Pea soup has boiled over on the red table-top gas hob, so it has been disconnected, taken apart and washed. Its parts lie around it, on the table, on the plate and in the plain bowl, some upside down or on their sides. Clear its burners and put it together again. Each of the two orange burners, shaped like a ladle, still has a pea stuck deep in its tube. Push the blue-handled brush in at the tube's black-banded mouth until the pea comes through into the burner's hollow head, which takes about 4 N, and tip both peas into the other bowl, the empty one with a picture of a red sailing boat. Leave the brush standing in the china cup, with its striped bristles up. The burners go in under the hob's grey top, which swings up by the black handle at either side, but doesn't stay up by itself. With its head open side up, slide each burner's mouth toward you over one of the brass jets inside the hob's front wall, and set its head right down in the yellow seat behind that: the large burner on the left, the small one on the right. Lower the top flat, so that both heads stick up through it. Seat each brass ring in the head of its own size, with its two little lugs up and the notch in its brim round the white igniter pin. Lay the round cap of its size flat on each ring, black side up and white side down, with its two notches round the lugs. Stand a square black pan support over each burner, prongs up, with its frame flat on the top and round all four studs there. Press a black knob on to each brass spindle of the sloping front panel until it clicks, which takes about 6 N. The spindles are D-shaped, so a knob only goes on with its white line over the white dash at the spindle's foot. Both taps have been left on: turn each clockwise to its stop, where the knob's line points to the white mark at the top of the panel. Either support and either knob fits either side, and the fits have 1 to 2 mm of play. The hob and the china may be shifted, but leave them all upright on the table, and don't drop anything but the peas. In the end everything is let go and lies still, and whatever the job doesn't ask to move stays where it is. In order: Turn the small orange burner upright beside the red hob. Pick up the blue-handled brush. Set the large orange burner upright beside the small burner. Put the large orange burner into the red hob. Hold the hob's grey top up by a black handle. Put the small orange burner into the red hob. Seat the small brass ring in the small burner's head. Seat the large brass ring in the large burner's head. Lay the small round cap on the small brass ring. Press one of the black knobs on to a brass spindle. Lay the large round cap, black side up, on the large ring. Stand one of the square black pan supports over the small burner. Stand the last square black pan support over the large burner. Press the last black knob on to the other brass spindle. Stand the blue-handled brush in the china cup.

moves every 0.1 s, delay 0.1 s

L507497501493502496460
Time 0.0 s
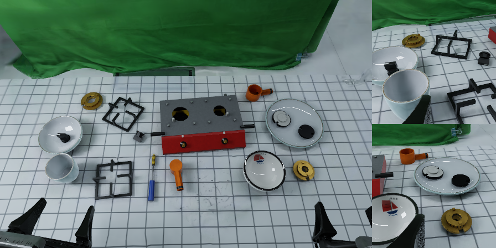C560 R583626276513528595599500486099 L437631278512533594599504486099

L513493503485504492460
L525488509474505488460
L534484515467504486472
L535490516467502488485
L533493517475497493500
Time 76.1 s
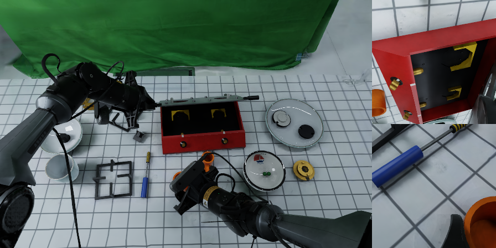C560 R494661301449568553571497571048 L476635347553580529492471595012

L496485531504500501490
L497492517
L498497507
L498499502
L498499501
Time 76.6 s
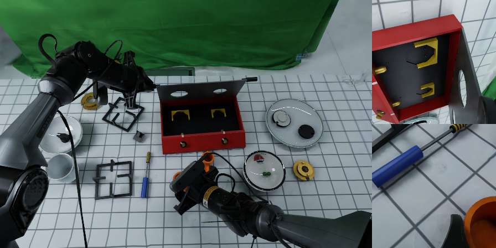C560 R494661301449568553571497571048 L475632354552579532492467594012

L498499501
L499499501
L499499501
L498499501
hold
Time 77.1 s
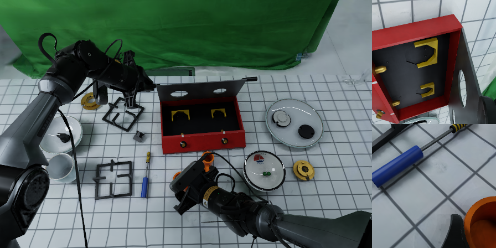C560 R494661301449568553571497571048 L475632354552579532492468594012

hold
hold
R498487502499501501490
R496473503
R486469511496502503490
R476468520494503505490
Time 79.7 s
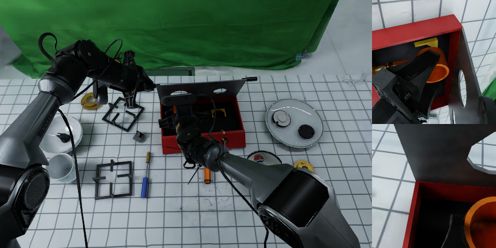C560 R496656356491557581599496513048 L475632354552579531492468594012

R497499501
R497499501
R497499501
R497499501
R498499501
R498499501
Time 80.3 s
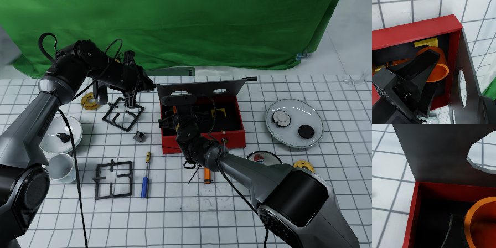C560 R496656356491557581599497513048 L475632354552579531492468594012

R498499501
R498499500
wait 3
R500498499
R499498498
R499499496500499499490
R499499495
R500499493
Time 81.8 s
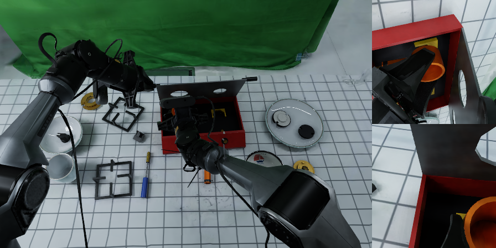C560 R495656354490558581599496515048 L475632354552579531492468594012

R501500495
R501500495
R501500496
R501500496
R501499497
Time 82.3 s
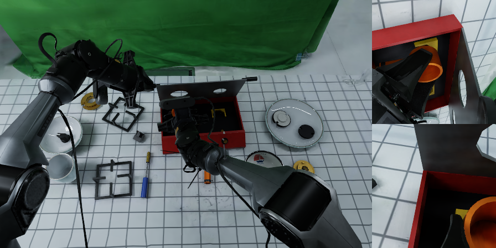C560 R495657353490558581599495515048 L475632354552579531492468594012

R500499498
hold
hold
hold
R501500501499501501490
R502500502498502501490
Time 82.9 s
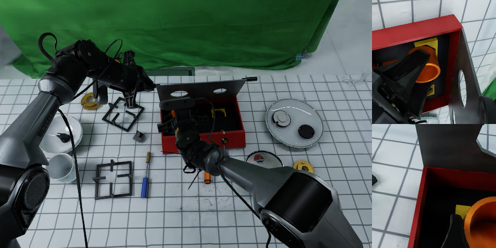C560 R495657353490559580599496515048 L475632354552579531492468594012

R503501502497502501490
R503501503497502501490
R502502503496501501490
R502503504496501501490
R501503504496500501490
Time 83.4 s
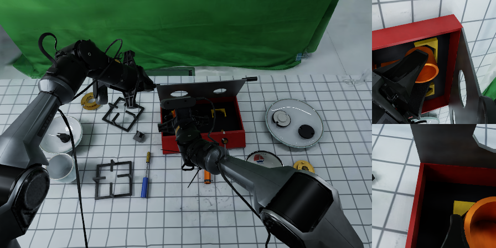C560 R496658352492563577599497513048 L475632354552579531492468594012

R500503505496500501490
R499504506495500500490
R499504507495500500490
R500503506497500500490
R501502505
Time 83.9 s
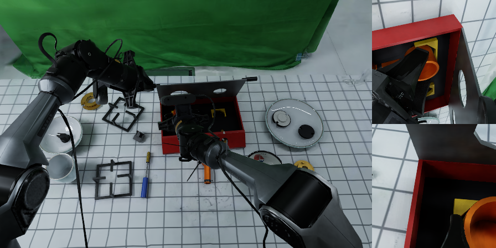C560 R496659353492568573599498513048 L475632354552579532492468594012

R501502505
R501501505
R501501505
R501501504
R501502502
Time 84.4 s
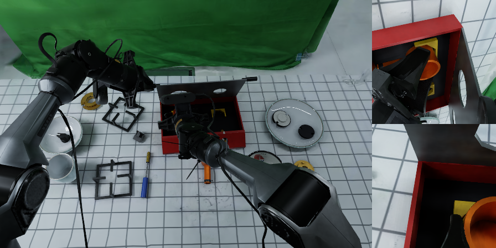C560 R496659354492568573599497513048 L475632354552579531492468594012

R500502501
hold
hold
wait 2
R500501500500500500519
R499501500500500500519
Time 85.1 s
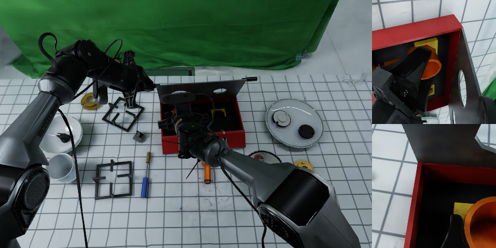C560 R496659354492568573599497513050 L475632354552579531492468594012

R499500500500500500515
R500502499
R501496493
R501488488
R503478483
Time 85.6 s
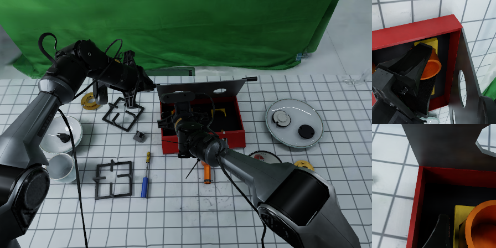C560 R496658353492568573599497513065 L475632354552579531492468594012

R503469480
R503469480
R504473481
R504484486
R504492491
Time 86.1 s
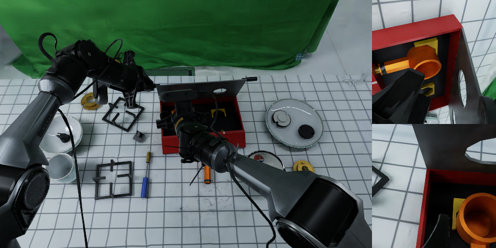C560 R496647347491567574599499513065 L475632354552579531492468594012

R504497495
R503499496
R503498496
R503498496
R502498497
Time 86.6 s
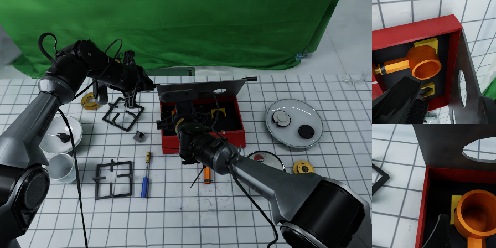C560 R497647347492568573599498513065 L475632354552579531492468594012

R500499498
hold
hold
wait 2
R504498492495497505488
R508496483491494510488
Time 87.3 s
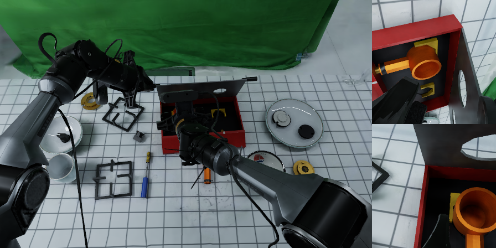C560 R497646345492569572599497514060 L475632354552579531492468594012

R508491474489491516494
R508486471490490521500
R507484470495491522500
R508484471499494522500
R507484472504497520500
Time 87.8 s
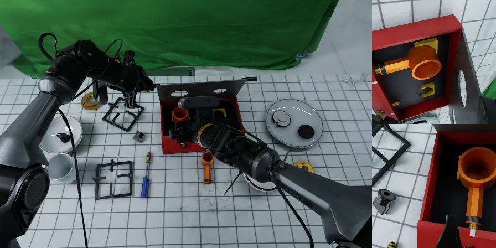C560 R502643331467573560594524522054 L475632354552579531492468594012

R507485472507500517500
R505486478508501513500
R508490486509504507500
R513493486511508504500
R515497481512509499500
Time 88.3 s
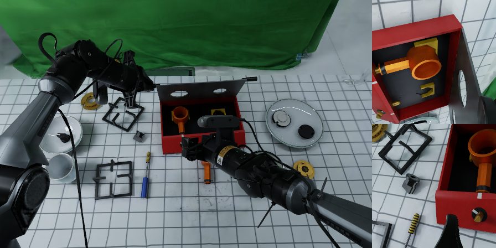C560 R506640320457563565590538523054 L475632354552579531492468594012

R516498479513510496500
R520500480512510489500
R524503481510511485500
R523505483507511480500
R522506485505511478500
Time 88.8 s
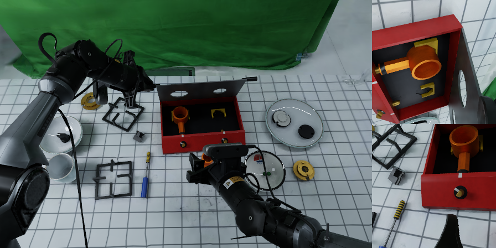C560 R512640309472559576596522518054 L475632354552579531492468594012

R520516485501509478500
R518524484498507479500
R512530491498505485500
R507531497500503491500
R505521501501502496500
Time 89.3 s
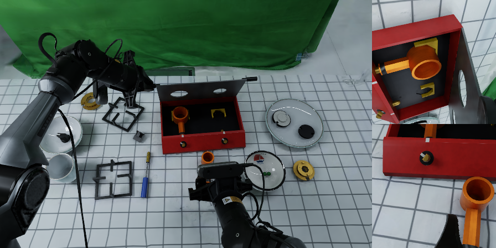C560 R517649302492564576599499511054 L475632354552579531492468594012

R504511502502502498500
R503504503
R503503504
R503503504
R503502503
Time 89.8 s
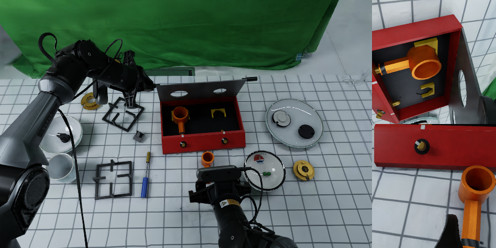C560 R518651302493564577599498510054 L475632354552579531492468594012

R502501503
R501501502
hold
hold
hold
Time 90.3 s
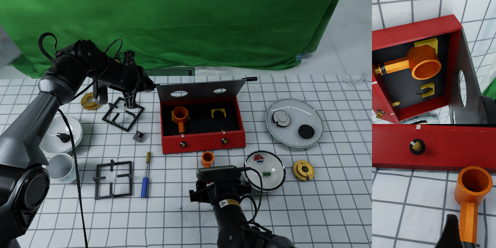C560 R518652303495563578599497510054 L475632354552579531492468594012

hold
R497502515
R495505531
R493513536
R492521533500499502500
R493522525
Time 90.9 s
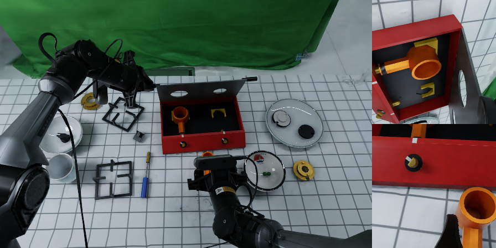C560 R517656313496562578600496509054 L475632354552579531492468594012

R494520519
R495512511
R497505506
R498501502
R498500501
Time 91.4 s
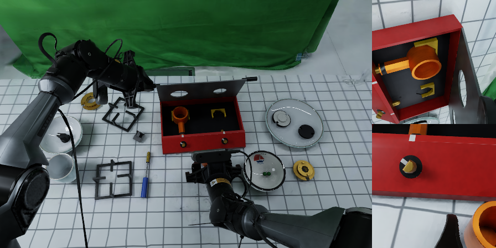C560 R516661317494562578599497510054 L475632354552579531492468594012

R498500501
R498500501
hold
hold
hold
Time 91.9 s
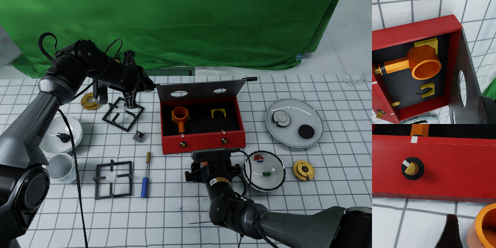C560 R516661318494562578599498510054 L475632354552579531492468594012

hold
R500500500500500500460
R501500500500500500460
R500500500500500500461
R500500500500500500465
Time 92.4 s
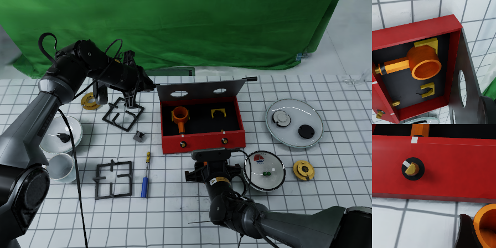C560 R515661318494562578599498510036 L475632354552579531492468594012

R500500500500500500465
R500500500500500500465
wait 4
R500486503
R500472506
R499463526503498502490
R498460546507496504490
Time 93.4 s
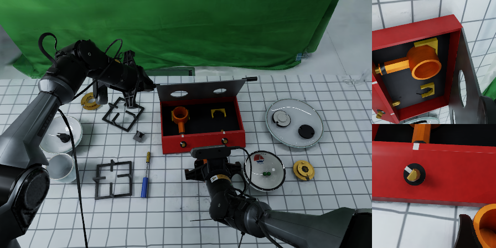C560 R515656320493563577599498510036 L475632354552579531492468594012

R503463561509494504490
R508465567510492502490
R518471567509492499490
R526476565508493497490
R526490554506495496490
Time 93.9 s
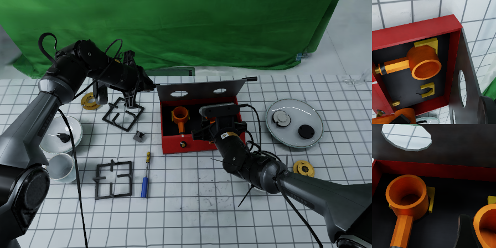C560 R521644347485554583598500518036 L475632354552579531492468594012

R523502545505496496490
R513517529503498497490
R503525517502498499490
R498524507
R497517504503500501490
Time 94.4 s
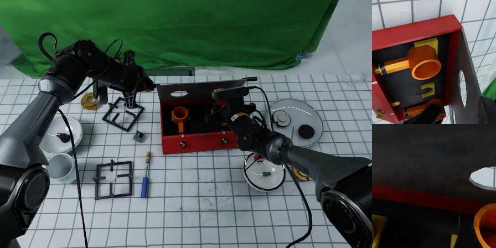C560 R527653359484554582598496522036 L475632354552579531492468594012

R496508502504500501490
R496504499504500501490
R497500499503500501490
R498497499
R497496499
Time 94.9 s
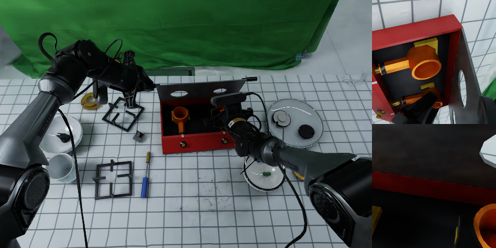C560 R527656359484553583598496521036 L475632354552579531492468594012

R498497499
R498497499
R498497499
R498497500
R498497500
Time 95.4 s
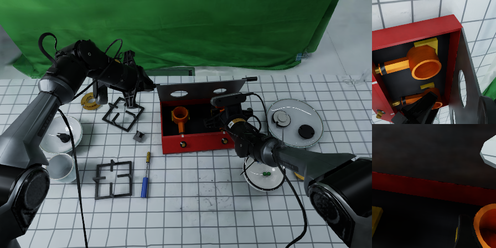C560 R527656359484552584598496521036 L475632354552579531492468594012

R498498500
R499498500
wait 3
R500499499
R500499498
R500499497
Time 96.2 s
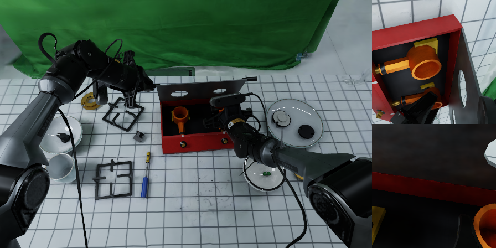C560 R526656359484551584598496521036 L475632354552579531492468594012

R500500495
R500500494499499499490
R500502492
R500502492498499499490
R500501492
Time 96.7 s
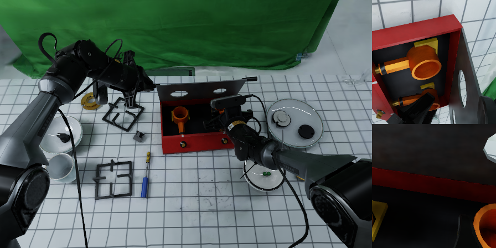C560 R526656357484552584598495522036 L475632354552579531492468594012

R500501495
R501500497
hold
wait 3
R502501500497500500490
R503502501496501500490
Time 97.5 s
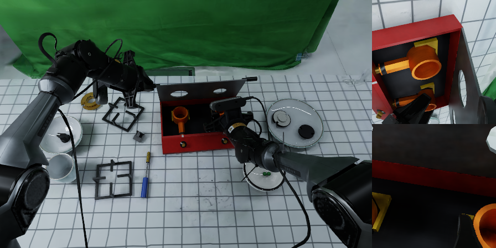C560 R526656355483553583597495522036 L475632354552579531492468594012

R502503501495501500490
R501502502495501501490
R502503503494501501490
R502505503494501500490
R501506504493501499490
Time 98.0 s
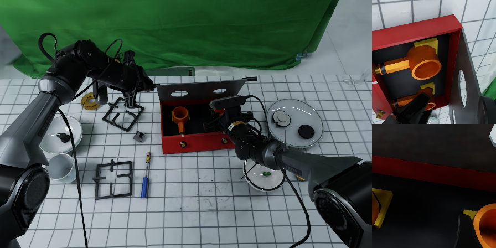C560 R526657355483557580597497523036 L475632354552579531492468594012

R501507505492501500490
R501507505494501500490
R501506504496500500490
R501506503
R501506503
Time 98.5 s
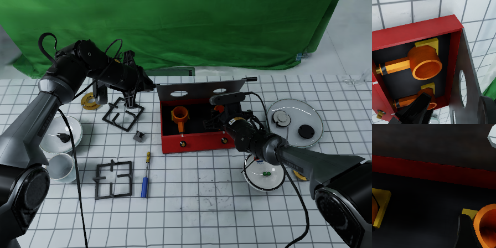C560 R526657356484562577598498521036 L475632354552579532492468594012

R500506503
R500506503
R500505501
R500505499
R500504499
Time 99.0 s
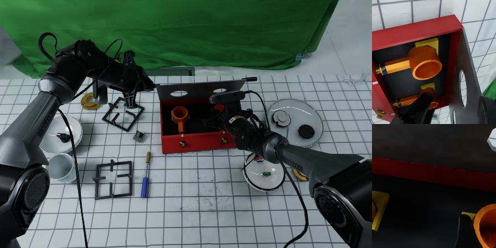C560 R526657357484562577598498522036 L475632354552579532492468594012

R500504499
R500504499
R500504499
R500504499
R500504499
R500504499
R500504499
R500503500
R500503499
R499501498501500500490
R498499497502500500490
R499499497
R501500497
R501500497
R501500498500501500490
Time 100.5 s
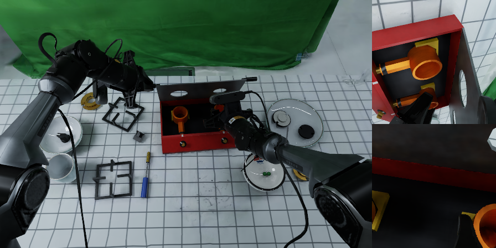C560 R526657357484561577597498522036 L475632354552579532492468594012

R502502498498501499490
R502503498497501499490
R502504498496500499490
R500505498496500500490
R500504498497500500490
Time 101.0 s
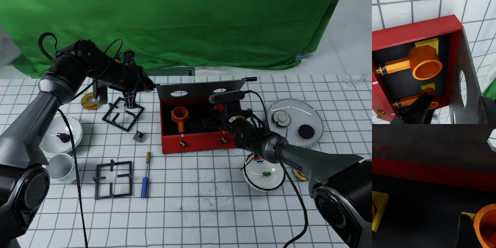C560 R526657357485562577598497521036 L475632354552579532492468594012

R500504497
R500504498
R500504498
R500504499
R500504500
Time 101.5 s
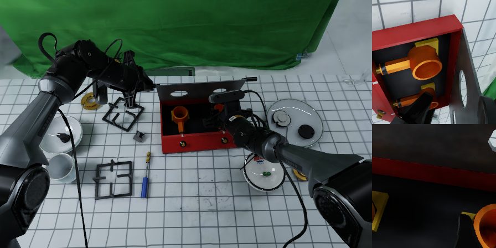C560 R526657357485563577598497521036 L475632354552579532492468594012

R499504500
R500504500
R500504500
R500504500
R500504500
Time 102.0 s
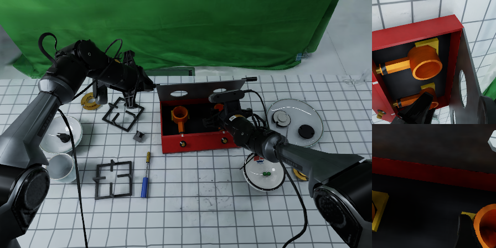C560 R526657357485563576598497521036 L475632354552579532492468594012

R500504500
R500504500
R500504500
R500504500
R500504500
R500504500
R500504500
R500504500
R499501500500500500490
R498499500501500500490
R498498500502500500490
R498497500503500500490
R499496501504500500490
R500495501505500500490
R500495501505500500490
R500495500505501500490
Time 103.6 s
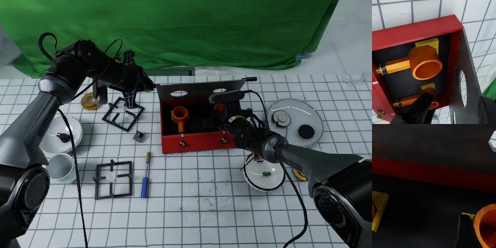C560 R526657357485561578598497522036 L475632354552579532492468594012

R500495500504501500490
R500496500
R500496499
R501497497
R501497496
